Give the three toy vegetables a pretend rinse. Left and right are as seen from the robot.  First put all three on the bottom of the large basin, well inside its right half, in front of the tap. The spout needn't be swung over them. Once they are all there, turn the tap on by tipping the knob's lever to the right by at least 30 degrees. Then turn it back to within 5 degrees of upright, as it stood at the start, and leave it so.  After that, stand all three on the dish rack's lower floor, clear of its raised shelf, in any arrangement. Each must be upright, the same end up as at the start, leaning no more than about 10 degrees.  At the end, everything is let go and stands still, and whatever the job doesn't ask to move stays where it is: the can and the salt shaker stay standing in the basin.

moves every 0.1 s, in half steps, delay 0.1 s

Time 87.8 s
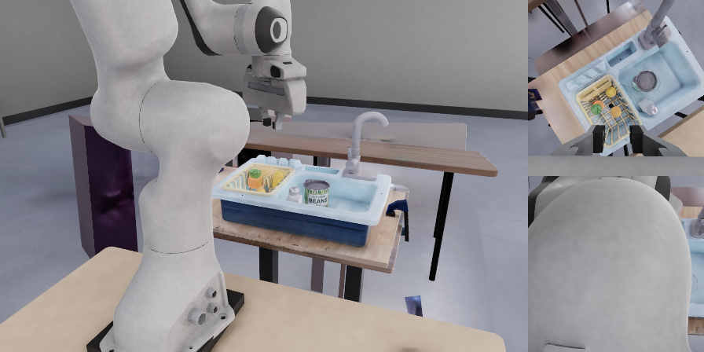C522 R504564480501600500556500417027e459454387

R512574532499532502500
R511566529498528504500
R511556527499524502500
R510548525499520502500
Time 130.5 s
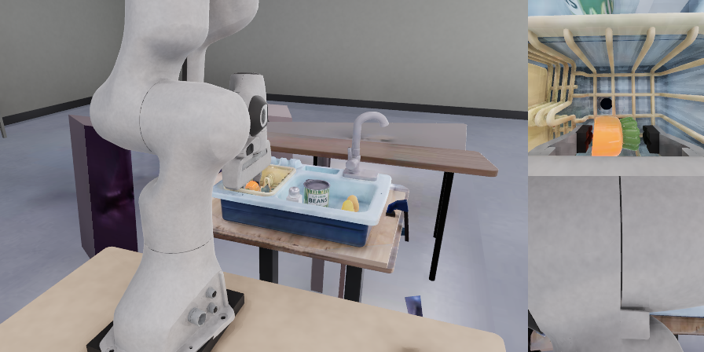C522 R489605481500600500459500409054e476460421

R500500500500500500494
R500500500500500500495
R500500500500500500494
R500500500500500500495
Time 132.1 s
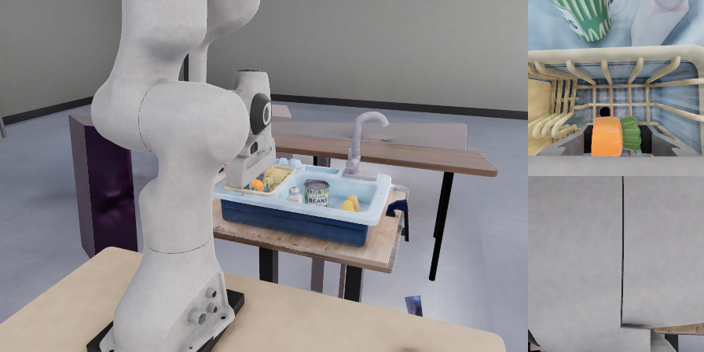C522 R493604479501600501458501409043e475459418

R511512492
R511516492
R510516493
R508516497
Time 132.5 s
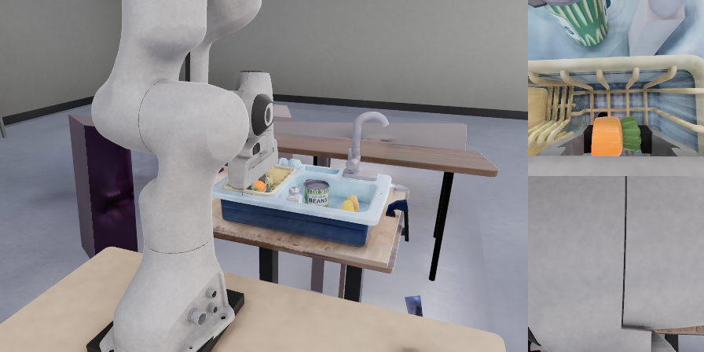C522 R494604477501600500457501410043e476459418

R506514501
R504514502
R504514502
R504514502
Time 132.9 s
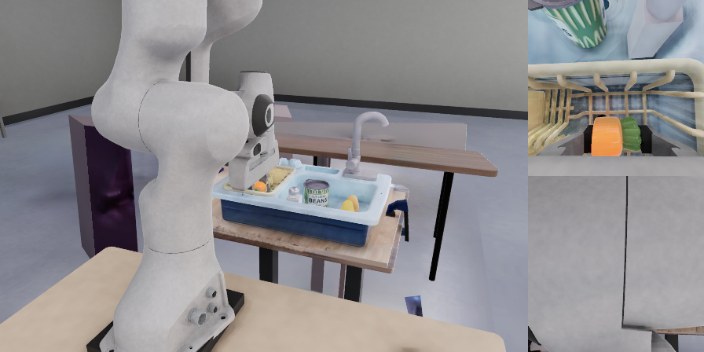C522 R494604477501600500457501410043e476459418

R504514502
R504512502
R503508504
R505506504
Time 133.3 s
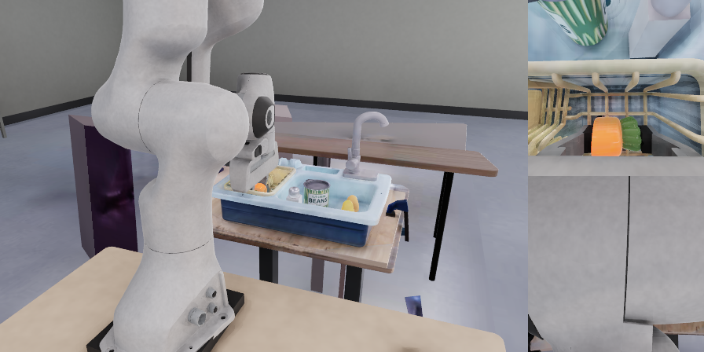C522 R494605477501600500459500409043e477460419

R505506504
R504510506
R505512509
R505512509
R505512509
R505512509499502502514
R505512509499502502510
R505510509499502502505
R503504508
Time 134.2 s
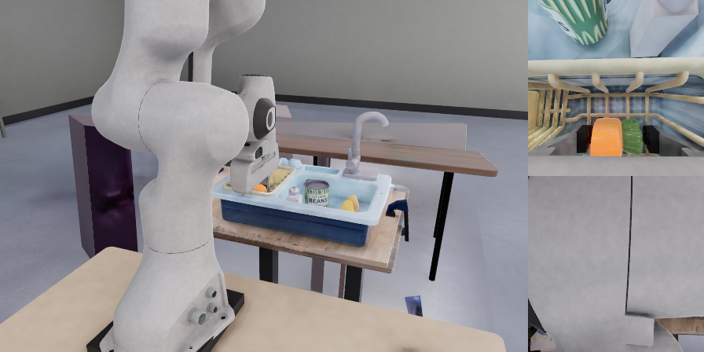C522 R495606477500600500459500409053e477460420

R500494504
R500492504
R500492504
R500474504
R500454504
R498420504
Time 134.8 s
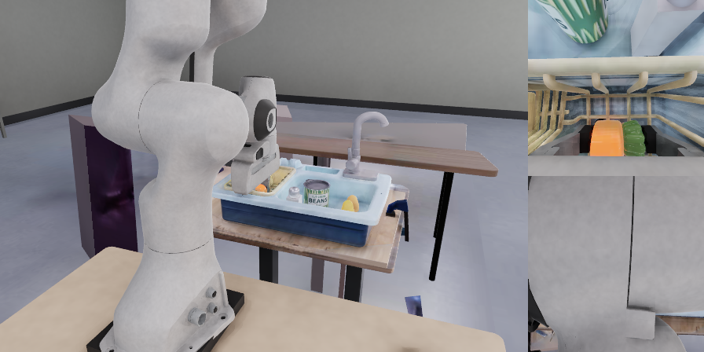C522 R495607477499600499458499409051e477460420

R497388501
R494388495502484496500
R492400489503470495500
R490426484502462496495
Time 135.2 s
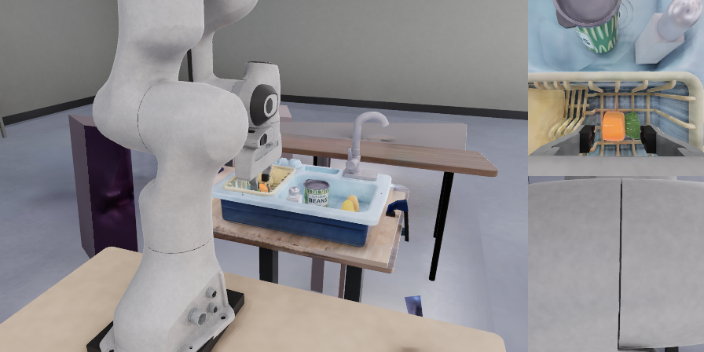C522 R496598480498600500462499407051e473458414

R485450480501458498495
R481466480499456497494
R481472480499454497500
R482472483499454497500
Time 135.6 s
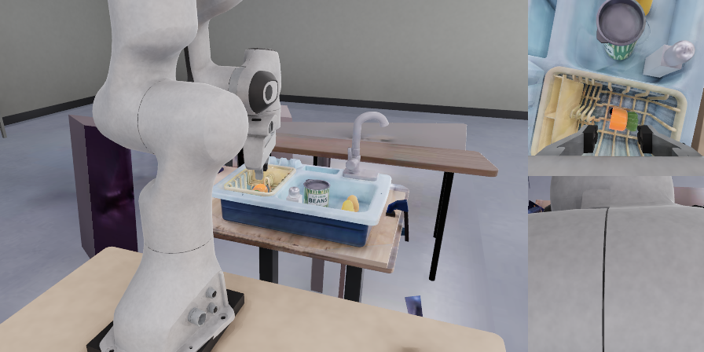C522 R497592480499600500483500401044e470456409

R484470482499454497500
R486468482499454497500
R486466482499454497500
R485466484501454498500
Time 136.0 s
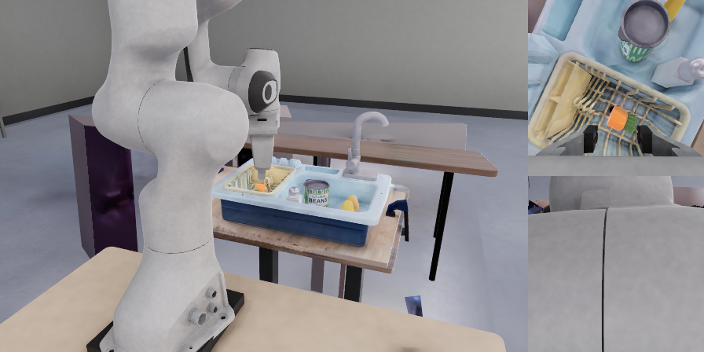C522 R497592480499600500507500400043e470456408

R484466486501452498500
R484466486501452498500
R484466486499454497500
R484466486499454497500
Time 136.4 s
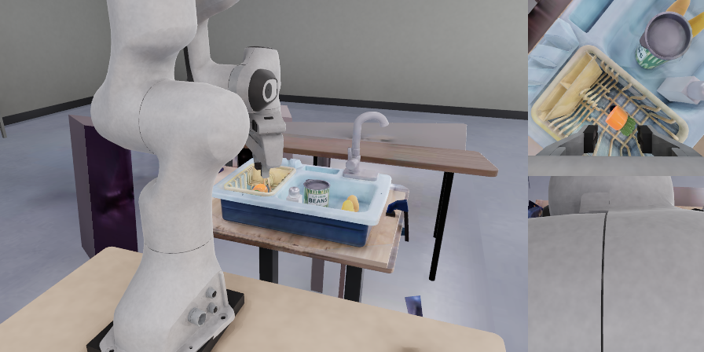C522 R497592480499600500532501405043e469456408

R486466487499454497500
R488466488501452498500
R488466488501452498500
R487466490499450497500
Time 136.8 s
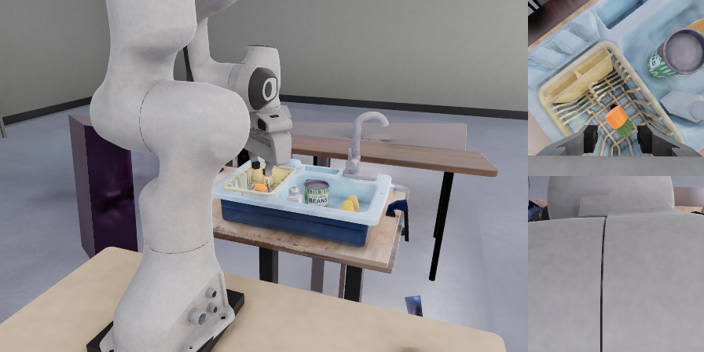C522 R497591480499600500554501416043e469455407

R485468489499448497500
R485466491499448497500
R486466491499446497500
R486466491499448497500
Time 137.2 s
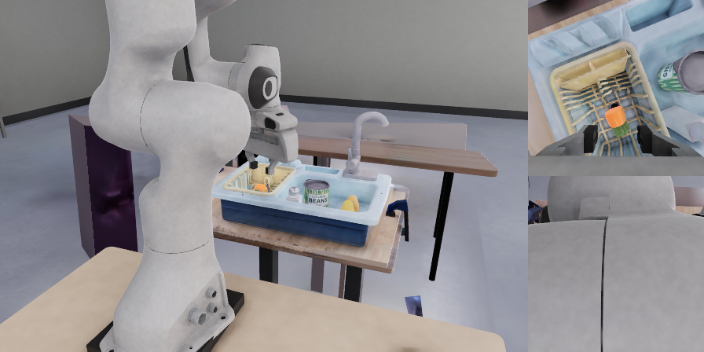C522 R497590480499600500574501432043e469455406

R488466492499448497500
R489466490499458497500
R487468490499466497500
R487468490499478497500
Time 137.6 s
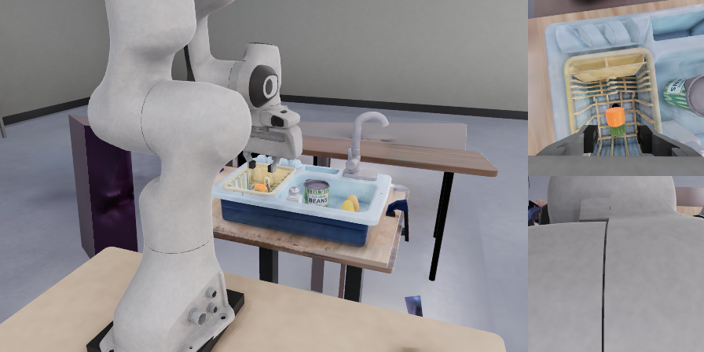C522 R497590481499600500588501452043e469455406

R487470490499486497500
R487470490499492497500
R488470488
R488470488
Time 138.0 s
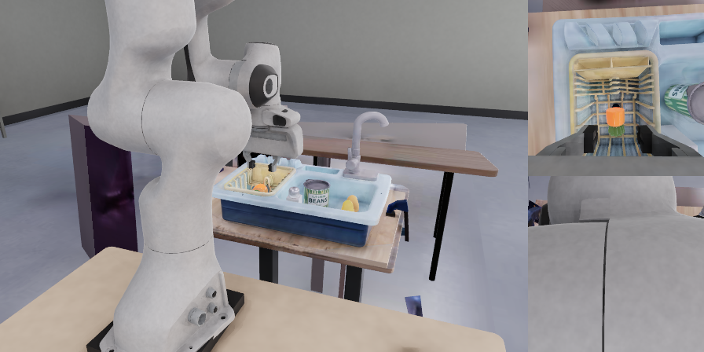C522 R497589481499600500591501458043e469455406

R488470488
R489472490
R492476494
R494482493
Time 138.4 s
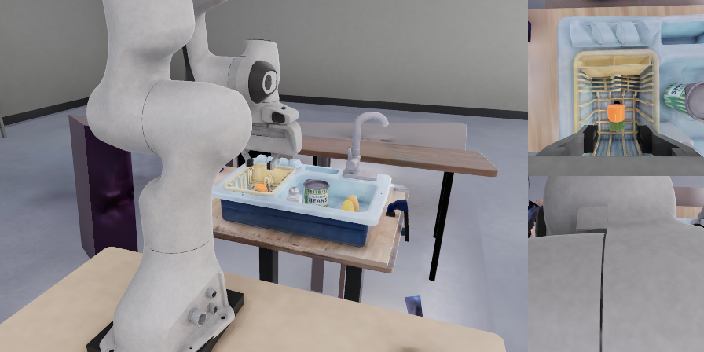C522 R496587480499600499592500460043e468455404

R496492494
R500498496
hold
R501504503
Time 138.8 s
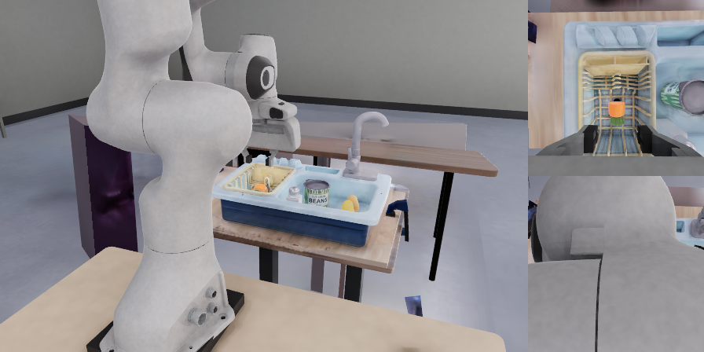C522 R495585479500600500591500460043e466454400

R500504504
R500504504
R500504504
R500504504
R500504504
R502504505
R502504505
R502504505
R500504504
R500504504
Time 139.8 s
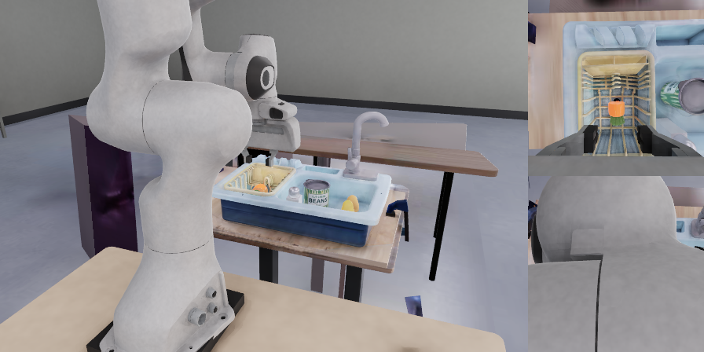C522 R495585479500600500591500459043e466454400

R500504504
R500502504
hold
hold
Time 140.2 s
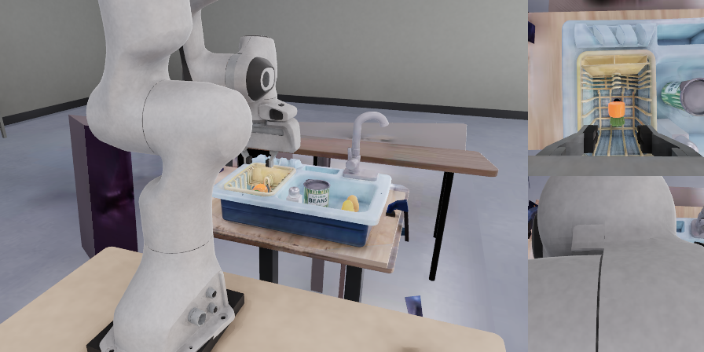C522 R495586479500600500591500459043e466454401

hold
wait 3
R497514496
R496530494
R496554494
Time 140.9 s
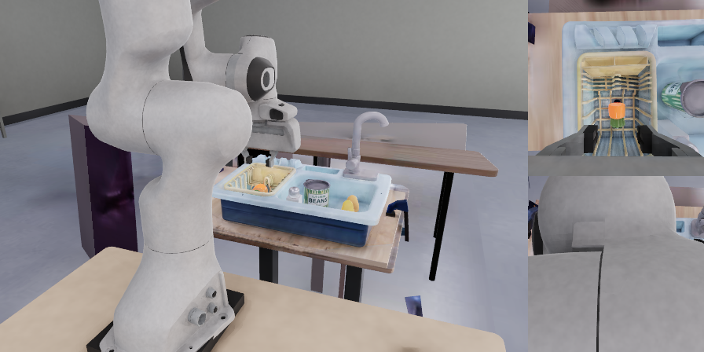C522 R495586480500600500591500459043e467455402

R495570491
R495566491
R497560492
R498548495
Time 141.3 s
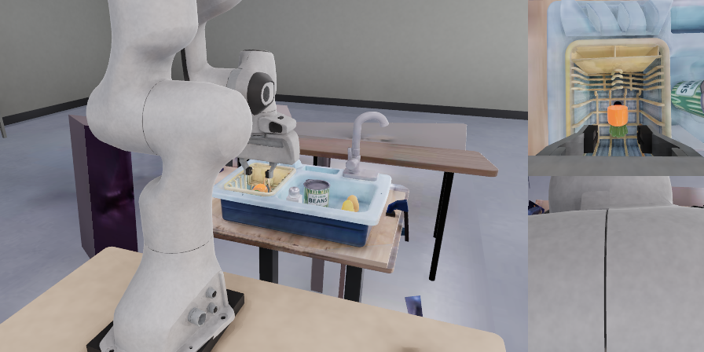C522 R495594479500600500591500459043e470456409

R500530496
R503524499
R504520500
R504512500
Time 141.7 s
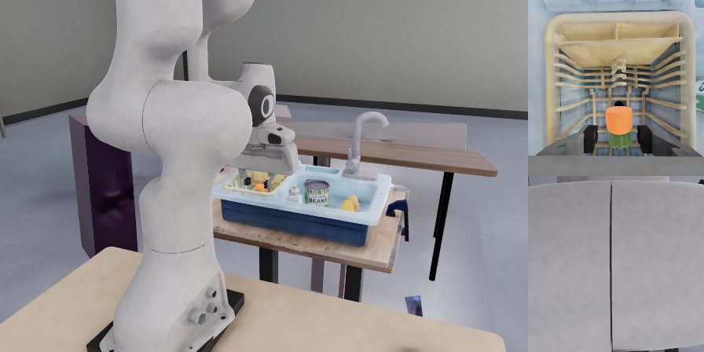C522 R494600478500600499591500459043e473458415

R504514500
R506516501
R506516501
R506518501
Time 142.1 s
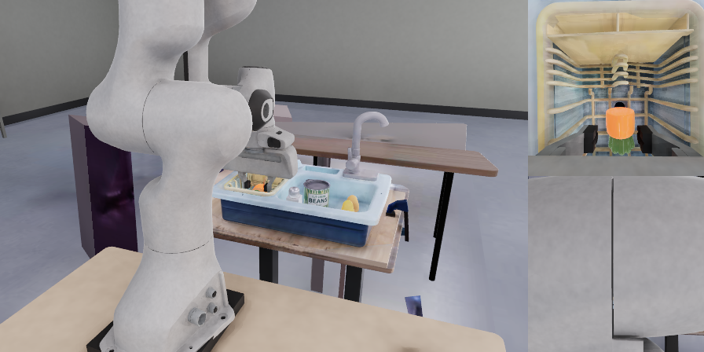C522 R494602478500600499591500459043e474459417

R506520501
R508518502
R509512500
R509506500
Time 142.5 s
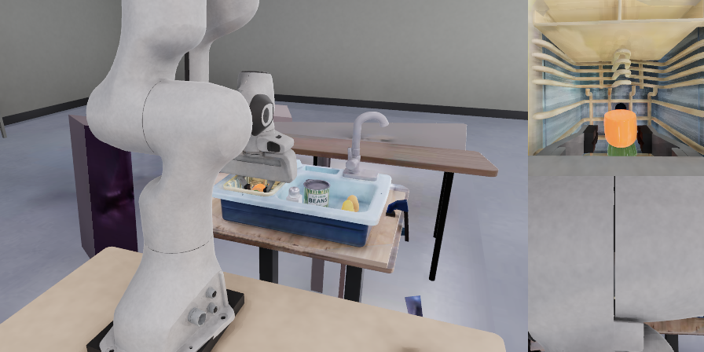C522 R494605479500600499591500459043e475460420

R509502500
R509500500
R509500500
R509500500
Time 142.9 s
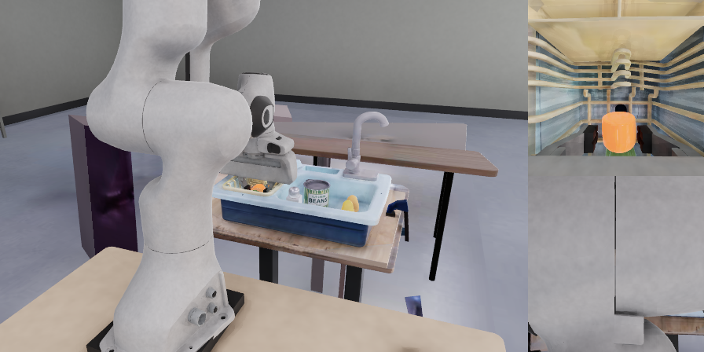C522 R494605479500600499591500459043e475460421

R505500498
hold
hold
hold
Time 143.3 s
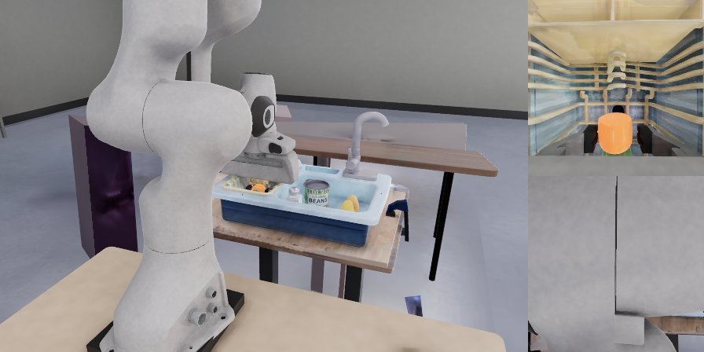C522 R495605479500600500591500459043e475460421

hold
R500502500
R500504500
R500504500500502500495
R500504500500502500495
R500502500500502500494
R500500500500500500494
R500500500500500500495
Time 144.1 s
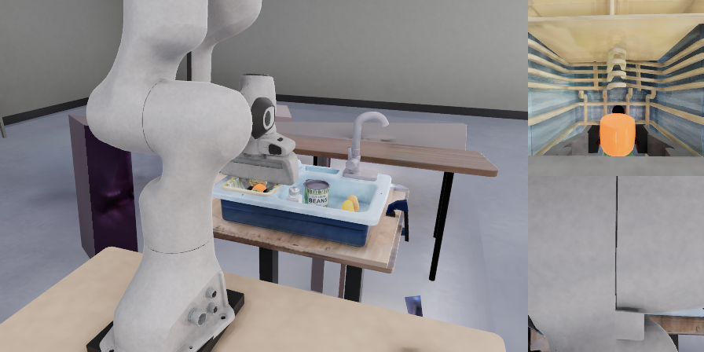C522 R495606478500600500591500459034e476460421

R500498500500500500494
R500498500500500500495
R500498500500500500495
R500498500500500500507
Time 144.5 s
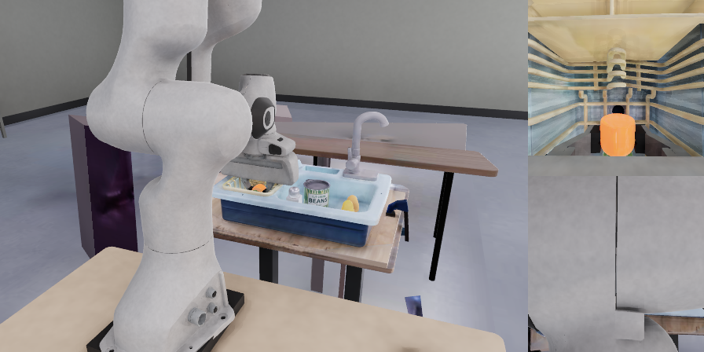C522 R495606478500600500591500459031e476460421

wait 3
R500480500
R500462500
R500426500
R499392497
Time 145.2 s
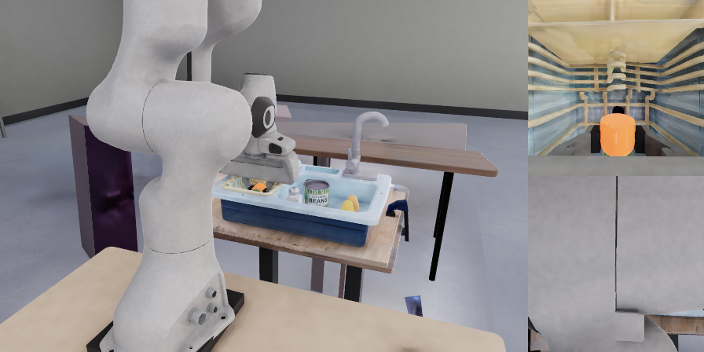C522 R495605479500600500591500459031e475460420

R495370496499492502500
R487362494499486502500
R479390492496472505500
R470424493495462506500
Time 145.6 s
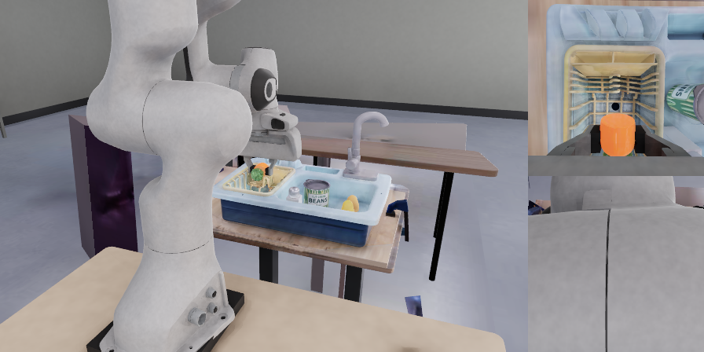C522 R496590480501600497593498462031e469456407

R465458495492454507500
R462480500489452508500
R463490503485450508500
R465492504486448507500
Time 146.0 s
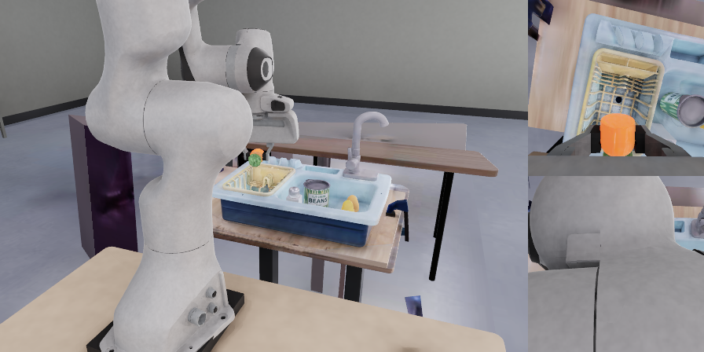C522 R494583479501600494598498483031e465454399

R468492507485448504500
R471496506486448502500
R472500507484446501500
R472502507484446501500
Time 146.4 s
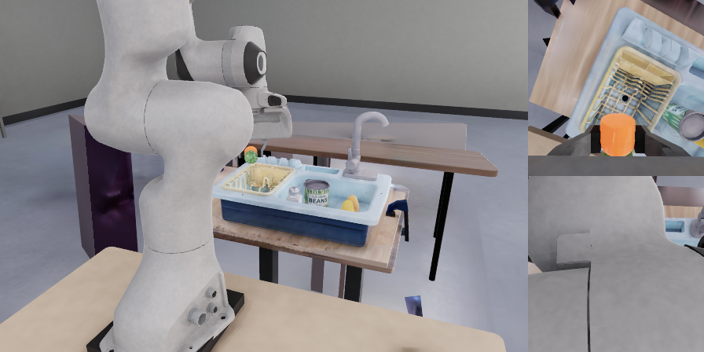C522 R490581480503599488600498507031e465454399

R472504509482446500500
R472504509482446500500
R473504510483446499500
R473502510484446497500
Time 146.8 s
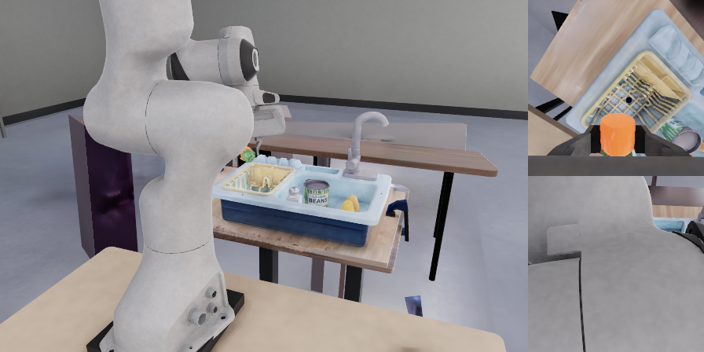C522 R487581481508598483595498533031e465454401

R474502508484446497500
R472502507484446497500
R472502507485450495500
R474502508485452495500
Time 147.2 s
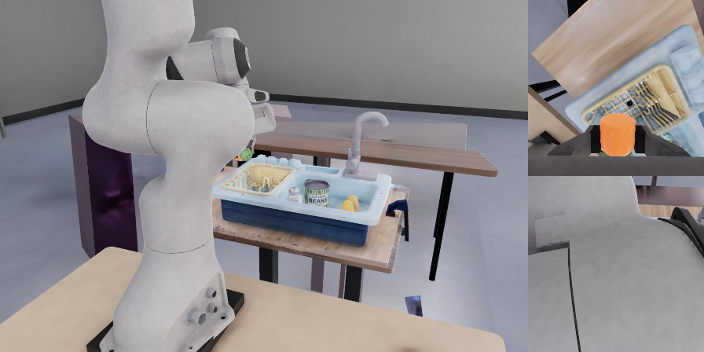C522 R485581482516597480583498556031e465455403

R475502506485452495500
R475502506486452493500
R475502506485454491500
R472504507483456490500
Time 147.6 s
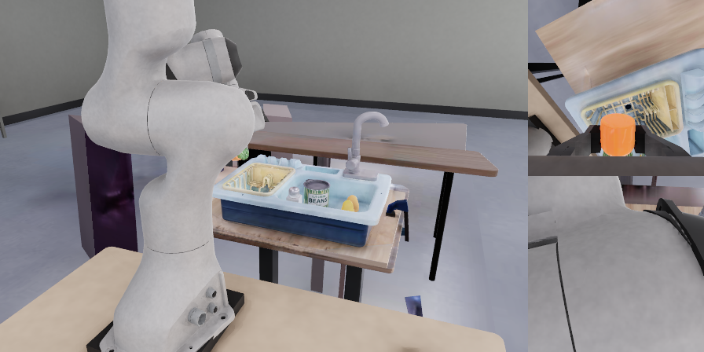C522 R482582483525595480568497573031e464455405

R471506506484456488500
R472508509483456485500
R471510511482458483500
R469512510481460480500
